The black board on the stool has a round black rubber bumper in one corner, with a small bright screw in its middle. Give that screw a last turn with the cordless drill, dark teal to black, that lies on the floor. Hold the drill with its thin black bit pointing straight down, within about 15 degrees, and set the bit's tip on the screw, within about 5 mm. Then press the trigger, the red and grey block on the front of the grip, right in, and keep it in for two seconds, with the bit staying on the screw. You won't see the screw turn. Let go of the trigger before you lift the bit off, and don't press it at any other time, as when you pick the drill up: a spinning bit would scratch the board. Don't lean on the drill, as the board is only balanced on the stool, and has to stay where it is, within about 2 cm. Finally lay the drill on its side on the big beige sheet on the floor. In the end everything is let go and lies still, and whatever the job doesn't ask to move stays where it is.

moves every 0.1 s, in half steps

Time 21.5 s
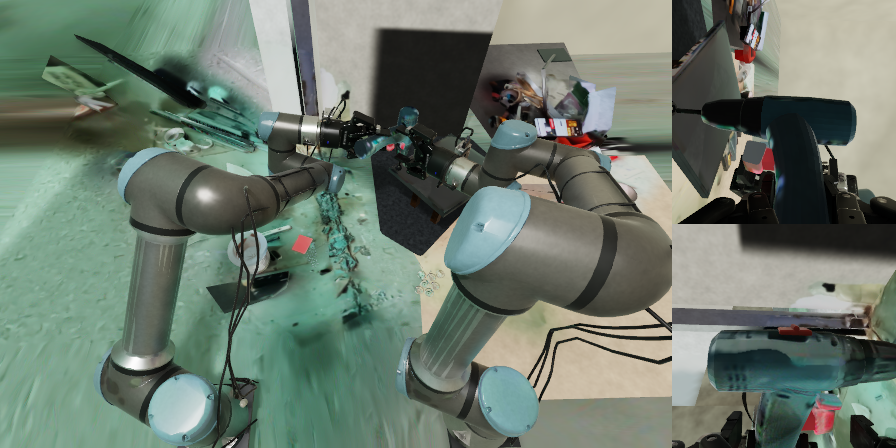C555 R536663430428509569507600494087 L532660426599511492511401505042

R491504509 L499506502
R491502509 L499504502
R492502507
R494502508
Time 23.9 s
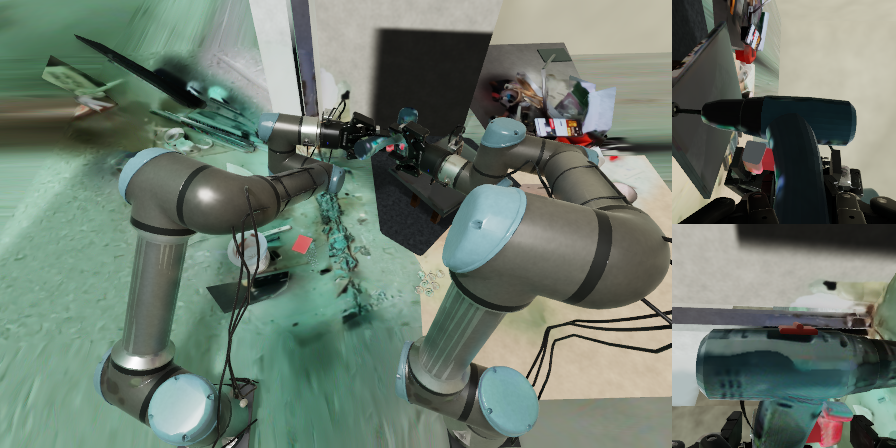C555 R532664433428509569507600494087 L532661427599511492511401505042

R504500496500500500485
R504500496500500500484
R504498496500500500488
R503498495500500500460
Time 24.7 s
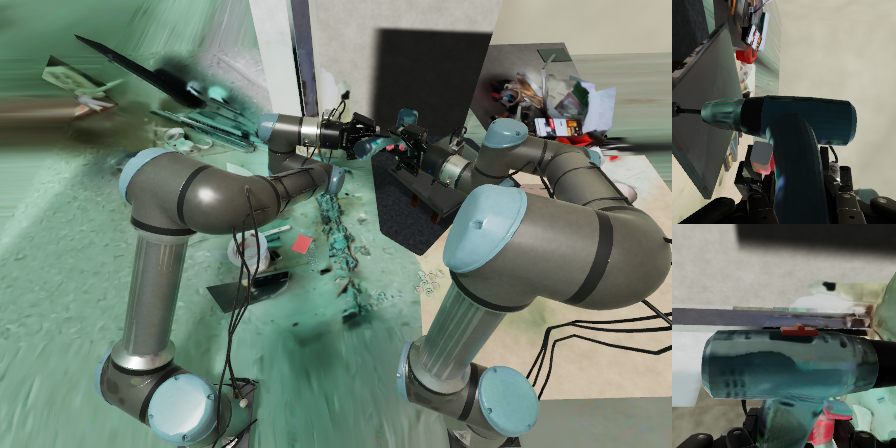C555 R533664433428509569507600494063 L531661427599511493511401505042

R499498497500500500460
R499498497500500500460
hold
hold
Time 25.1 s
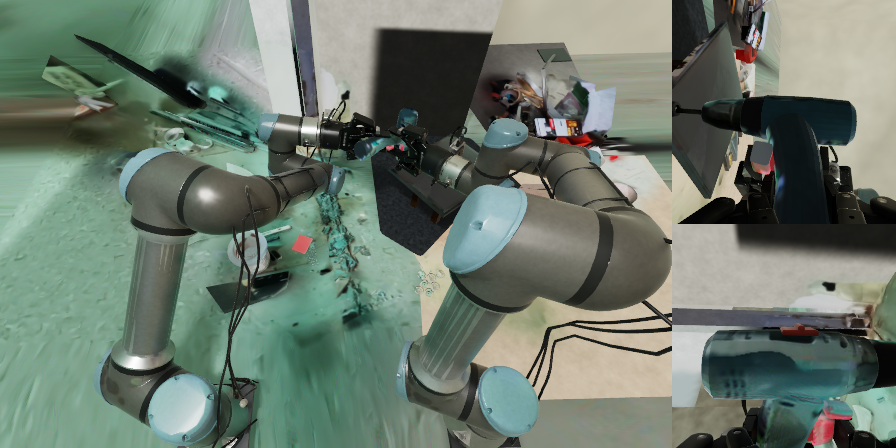C555 R533664433429509569506600494063 L531661426599511492511401505042

hold
hold
hold
hold
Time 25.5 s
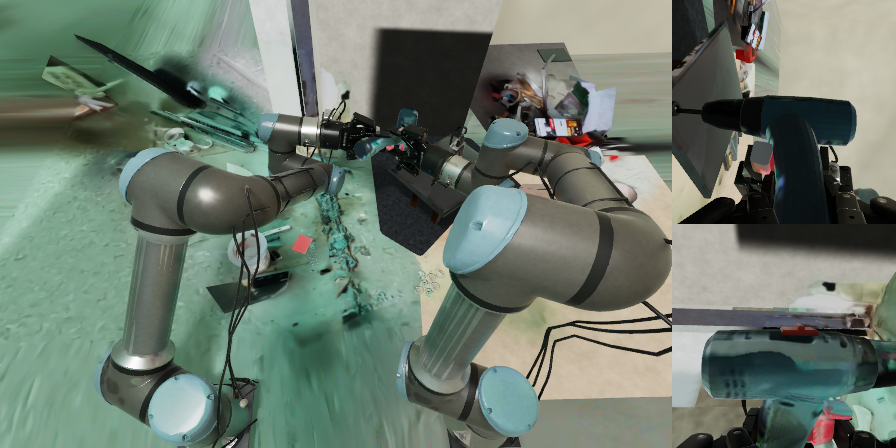C555 R533664433429509569506600494063 L532661426599511492511401505042

hold
hold
hold
hold
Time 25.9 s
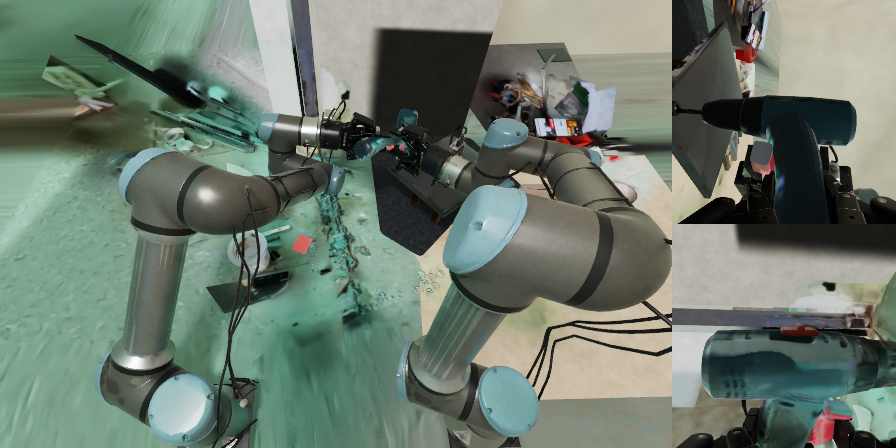C555 R533664433429509569506600494063 L532661426599511492511401505042

hold
hold
hold
hold
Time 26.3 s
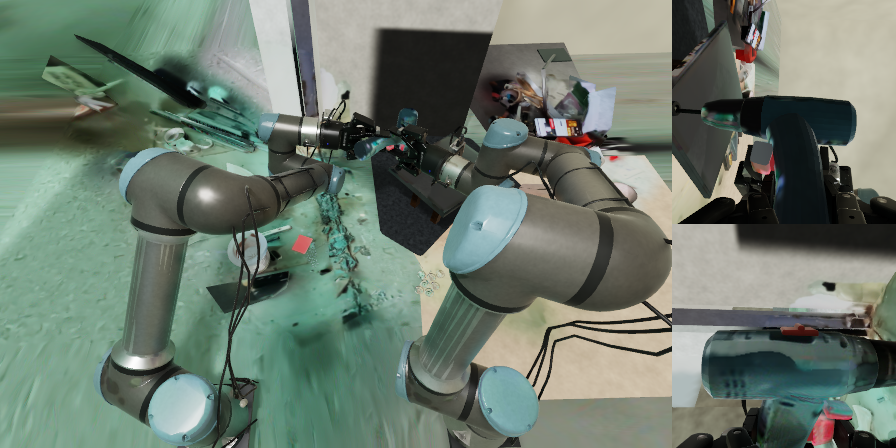C555 R533664433429509569506600494063 L532661426599511492511401505042

hold
hold
hold
hold
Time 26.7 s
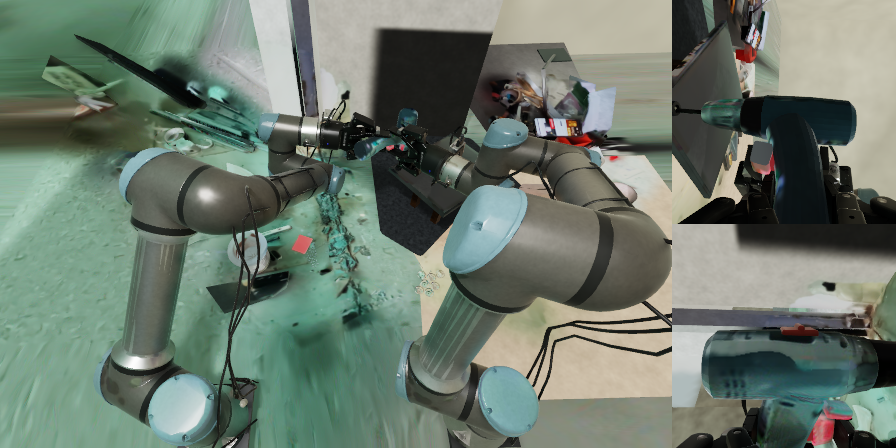C555 R533664433429509569506600494063 L532661426599511492511401505042

hold
hold
hold
hold
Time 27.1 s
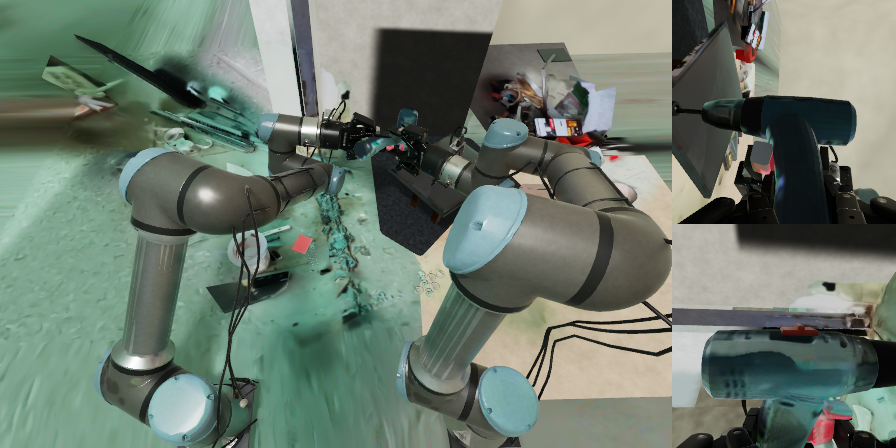C555 R533664433429509569506600494063 L532661426599511492511401505042

hold
hold
hold
hold
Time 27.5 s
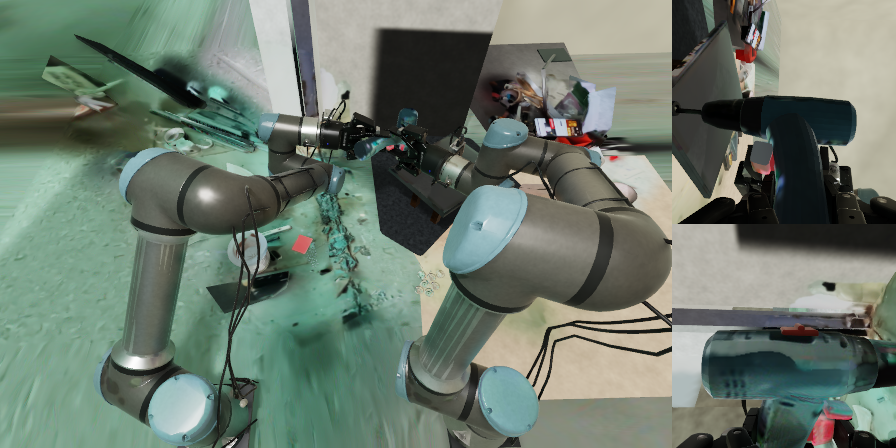C555 R533664433429509569506600494063 L532661426599511492511401505042

hold
R500498500500498500524
R499498502500498500524
R497498501500498500524
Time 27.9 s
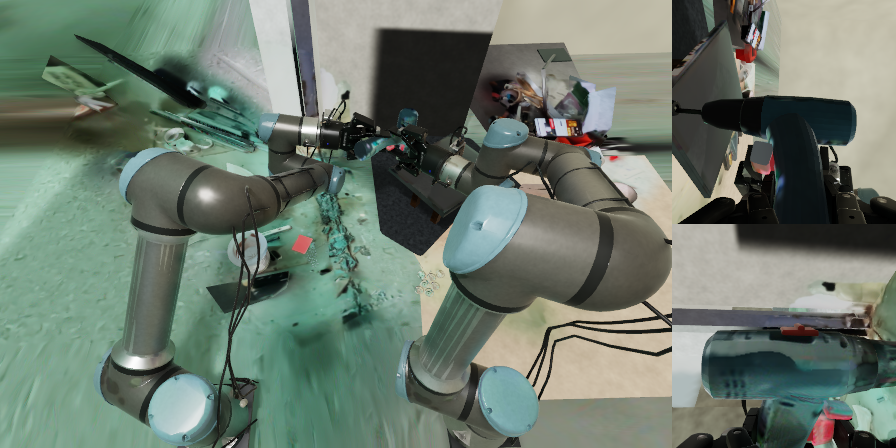C555 R533664432428509569507600493063 L532661426599511492511401505042

R497498501502498501524
R500502500502500501524
R504504502502500501511
R511504492
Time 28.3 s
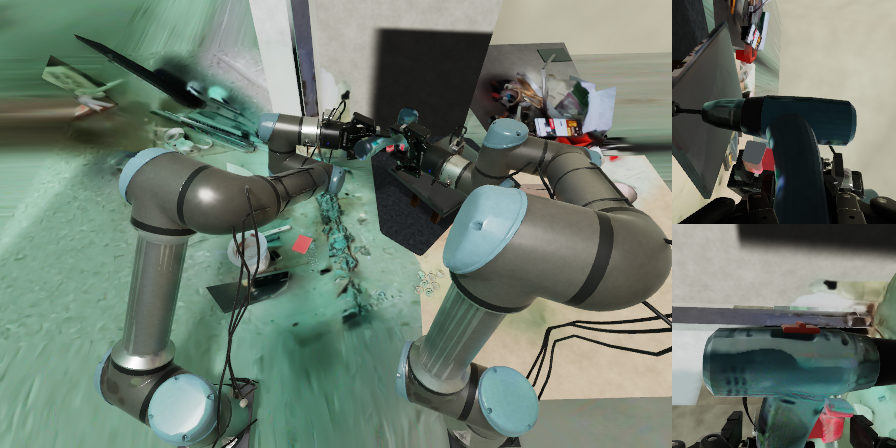C555 R533664432428509569506600494087 L532661427599511492511401505042

R519500485 L500498500
R527496478 L500496500
R531492473 L500494500
R525494477 L500494500
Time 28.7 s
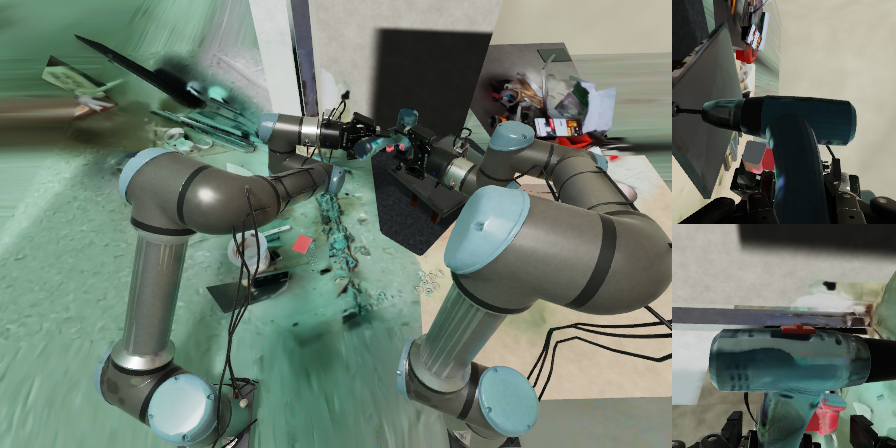C555 R535663430428508569506600494087 L532661427599511492511401505042

R528492476 L500484500
R528490476 L500474500
R523490480 L500474500
R524490478 L500470500
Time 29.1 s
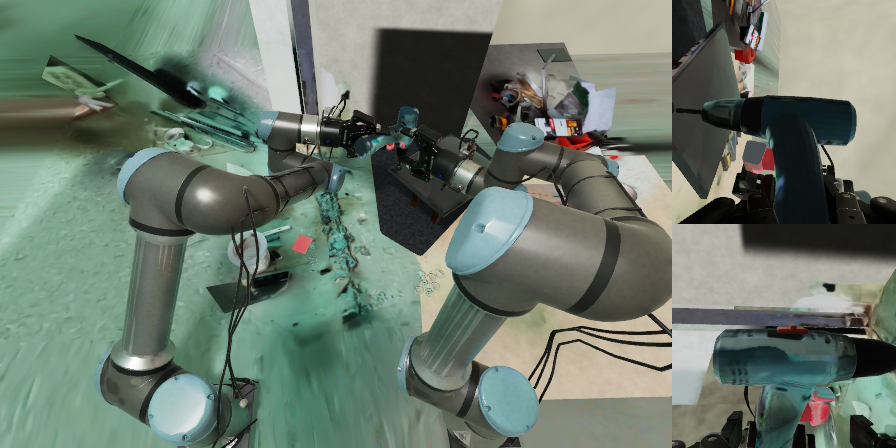C555 R538662427428508569506600494087 L532659427599511492511401505042

R523488480 L500470500
R521488479 L500468500
R521488479 L498468499
R520488481 L498470499
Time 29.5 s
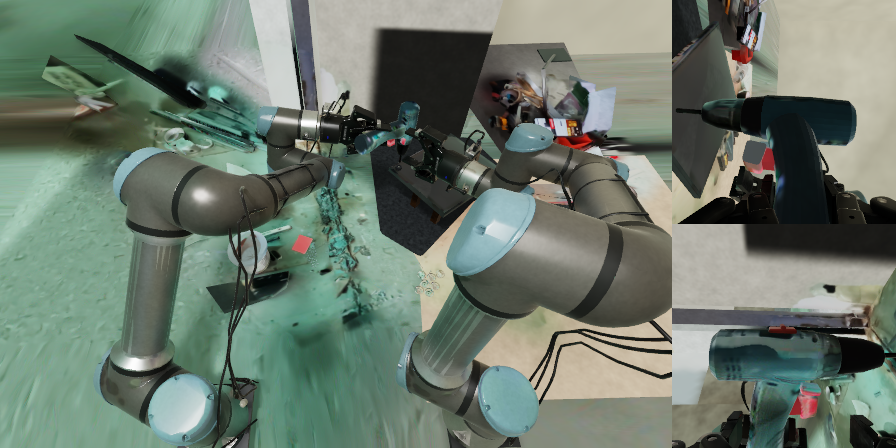C555 R541661425428508569506600494087 L532656427599511492511401505042

R520488483 L498470499
R519490485 L500472500
R514492489 L500478500
R515488487 L500472500
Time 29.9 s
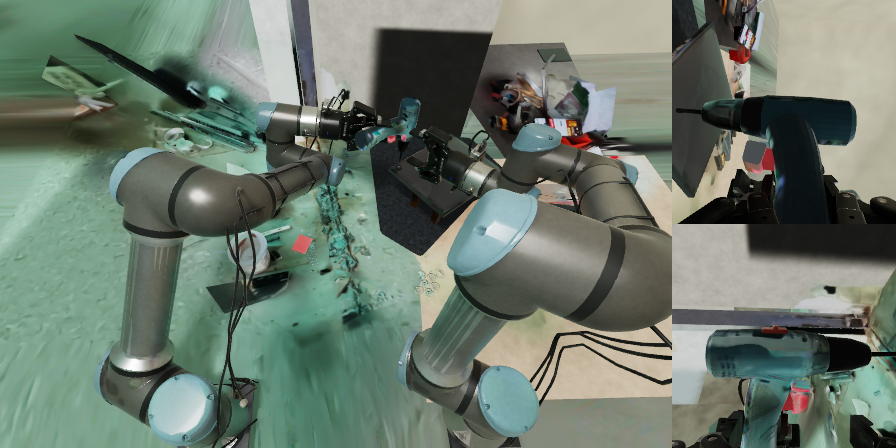C555 R543660423428508569506600494087 L532653427599511492511401505042

R517482484 L498466499
R517474484 L498460499
R516468486 L498456499
R511474492 L498464499
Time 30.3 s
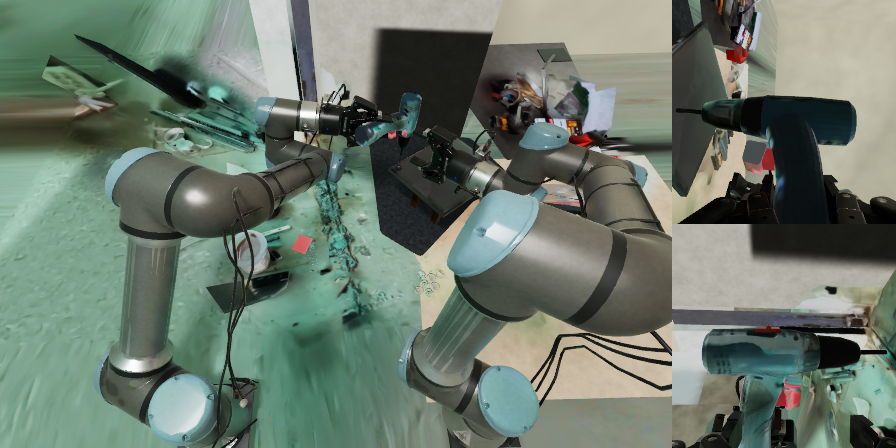C555 R545658421428508569506600494087 L532649427599511492511401505042

R509480495 L500474500
R505488498 L500484500
R504494500 L500490500
R502496501 L501494498
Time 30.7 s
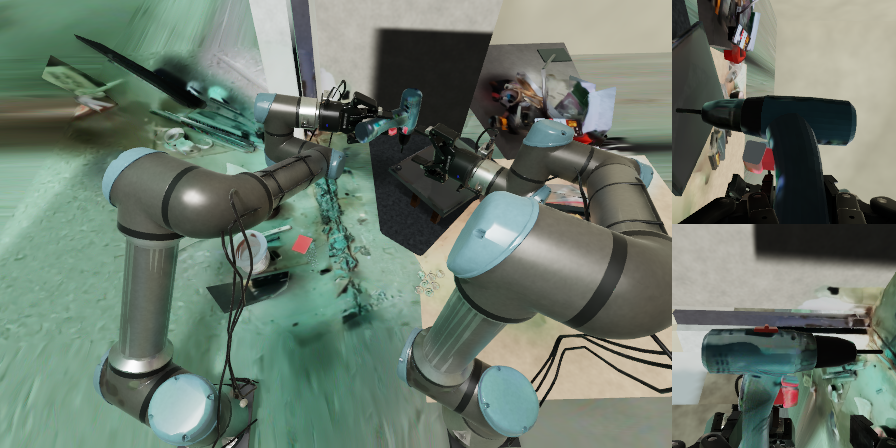C555 R545655420428508569506600494087 L532646427599511492511401505042

L499496497
hold
hold
hold
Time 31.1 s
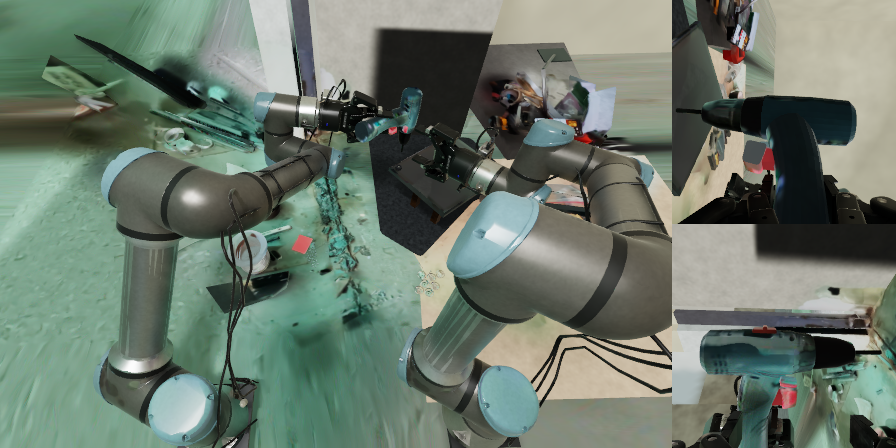C555 R545655420428508569506600494087 L532646427599511493511401505042

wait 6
R485478495504498496500
R444416479519490489500
R383328449540480477500
R316234398562468468500
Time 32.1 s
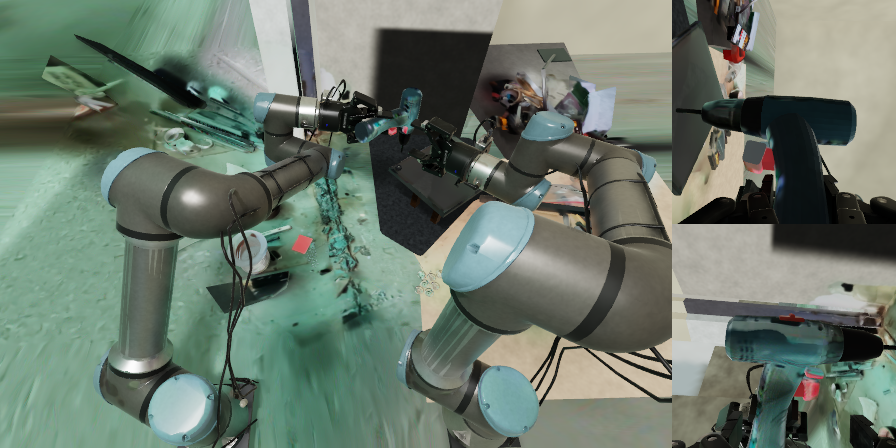C555 R539646418426507567510599502087 L531646426599511492511401505042

R337266406556472472500
R376324421544480479500
R348288374554474477500
R384340396541480485500
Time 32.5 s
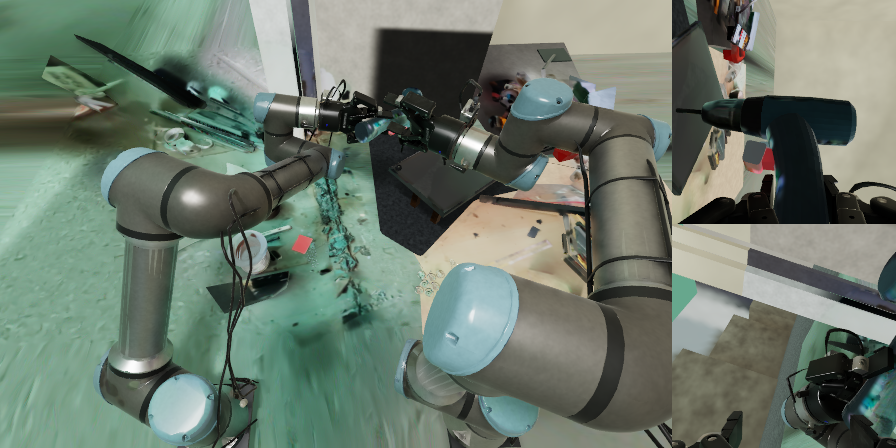C555 R521619407419501559520595525087 L531646426599511492511401505042

R340274327559472480500
R375322356547478485500
R352288298560474483500
R389340340546480487500
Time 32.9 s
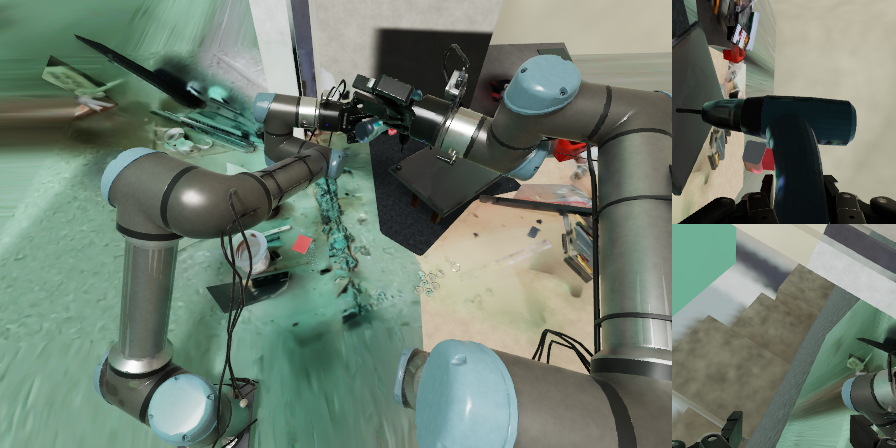C555 R504596388413495550522585547087 L531646426599511492511401505042

R386332310548478488500
R419380357536484491500
R432398371530486493500
R457434412520490496500
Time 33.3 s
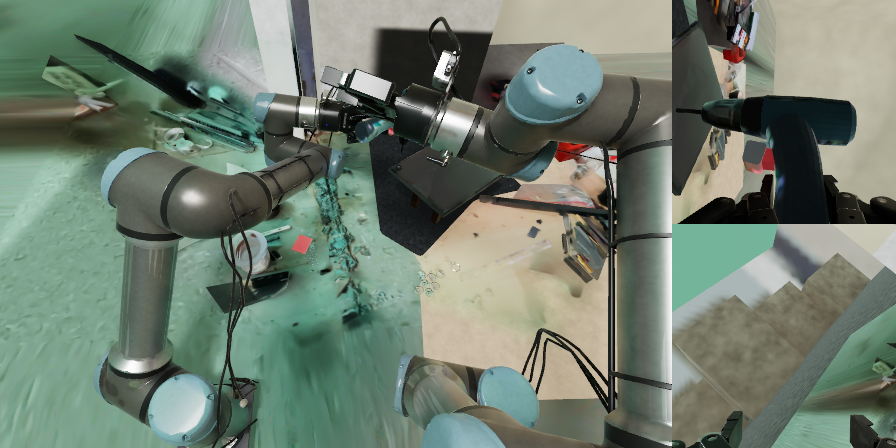C555 R493579370410491542522575563087 L531646426599511492511401505042

R472460444513494497500
R485478468507496499500
R492490485
R496496494
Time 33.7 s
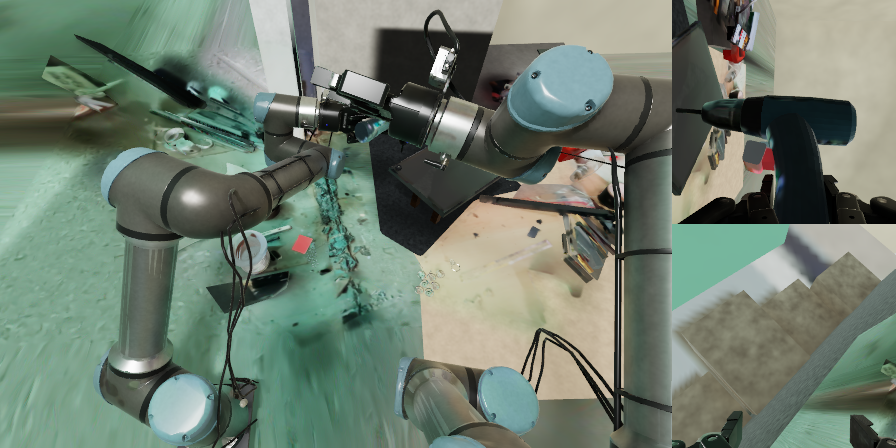C555 R490576364409490540521572566087 L532646426599511492511401505042

R499498497
hold
hold
hold
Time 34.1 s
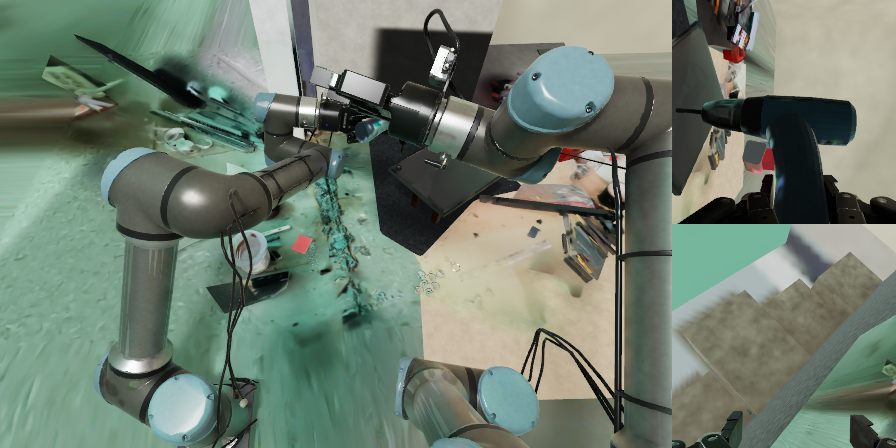C555 R490575364409490539521572567087 L532646426599511492511401505042

L507500499
L524504492504502502490
L553510479512504504490
L585518464519508507490
L620528443529510510490
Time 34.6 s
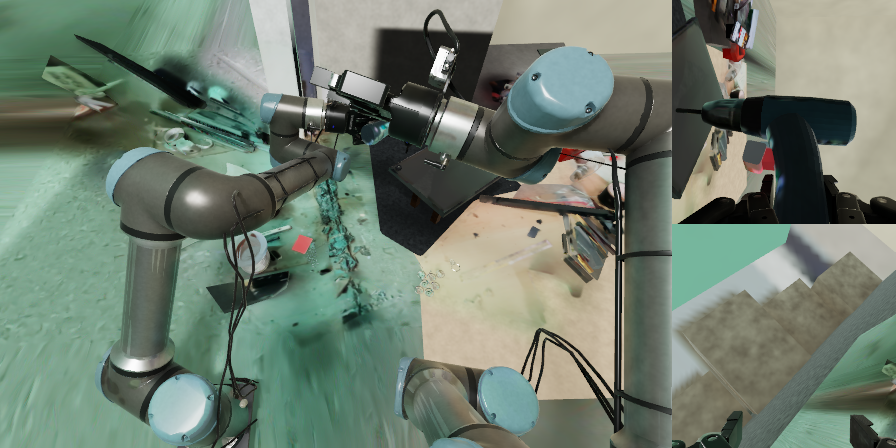C555 R490575364409490539521572566087 L535647425599512492512401502042

L648536422536514513490
L673544398544520515490
L692554374551524519490
L701564350558530522490
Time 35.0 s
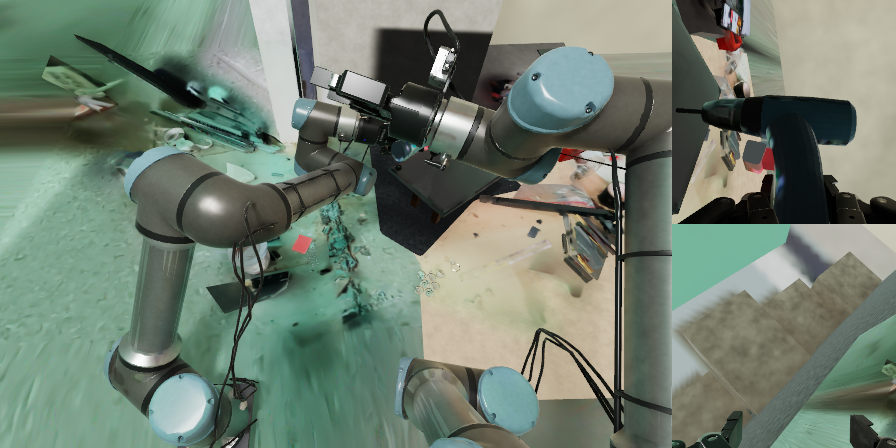C555 R490575364409490539521572566087 L554652416597519488517402486042

L654552378546524516490
L654558360551528519490
L651566343555534520490
L658578315563540522490
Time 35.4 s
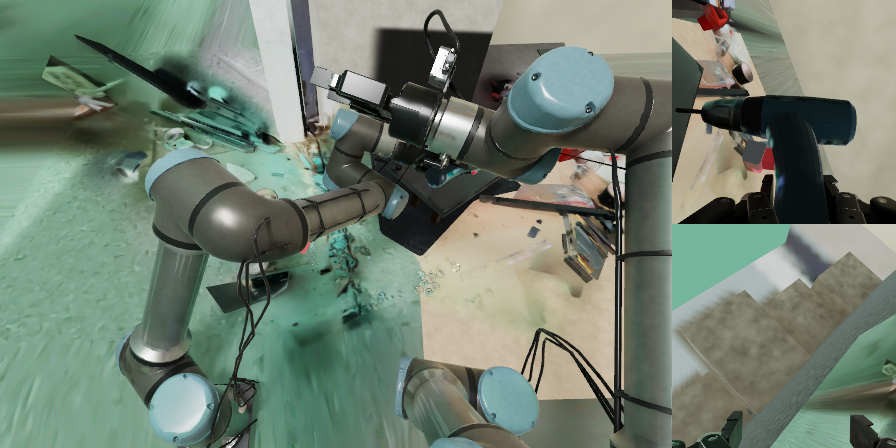C555 R490575364409490539521572566087 L575660400594530482522410464042

L625562347549534518490
L619568331554538518490
L608572322556542517490
L606578303562550519490
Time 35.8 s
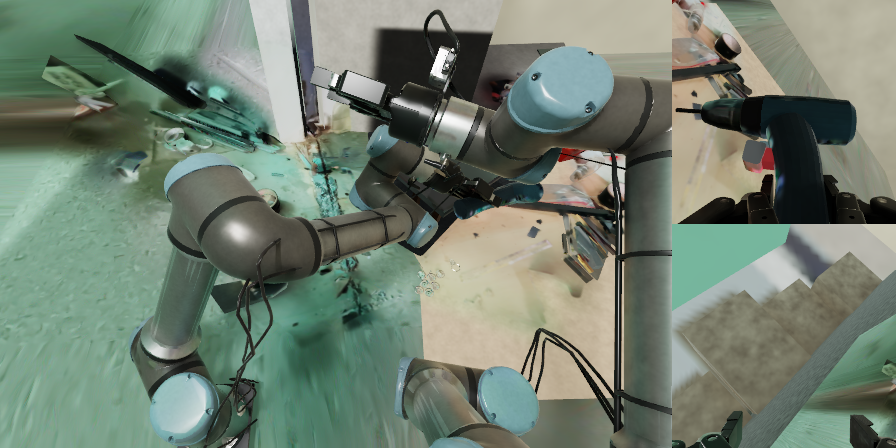C555 R490575364409490540521572566087 L593670376586544475521425438042

L598582292564554518490
L583580296563554518490
L564574311557552515490
L547564333549548513490
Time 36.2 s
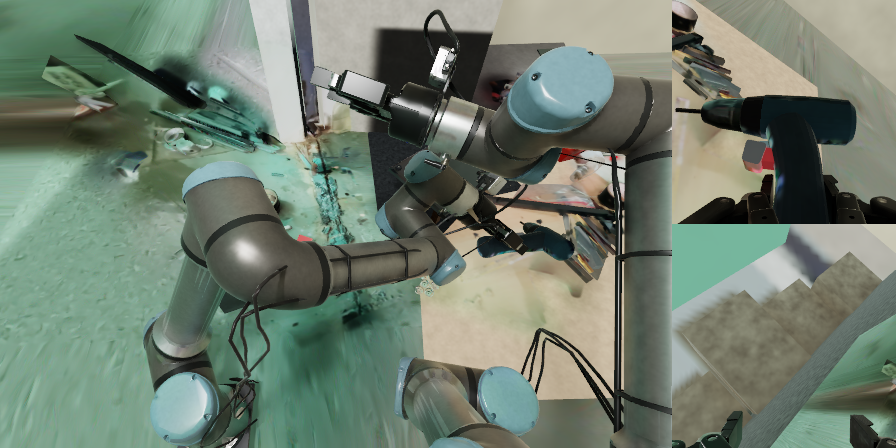C555 R490575364409490540521572566087 L603679355577556471512442419042

L533550365541540511490
L520536401530530508490
L511520436521520503490
L505510462511512501490
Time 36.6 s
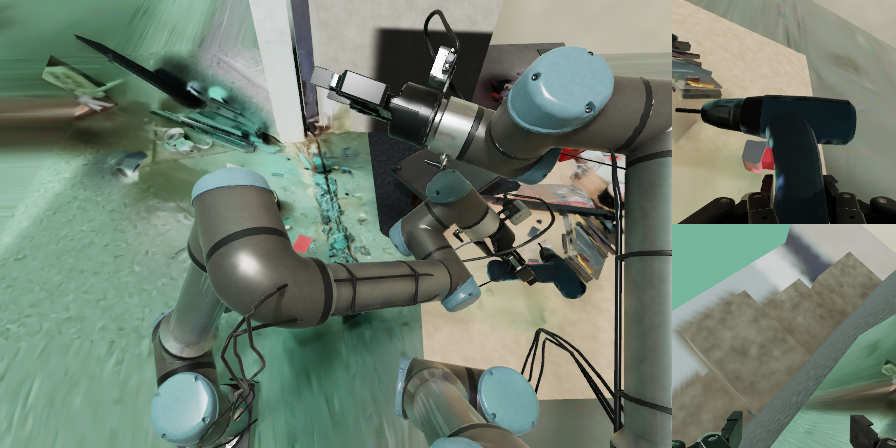C555 R490575364409490540521572566087 L607685339570565469500457410042

L503502481506506501490
L501498489
L500498496
L499496497
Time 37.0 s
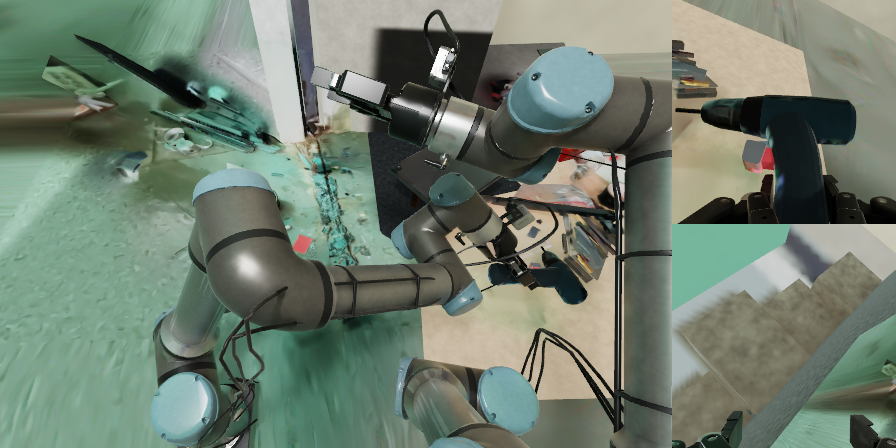C555 R490575364409490540521572566087 L607686337569566469498458409042

L499496497
hold
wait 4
L501512503500504500490
L500524504501508498490
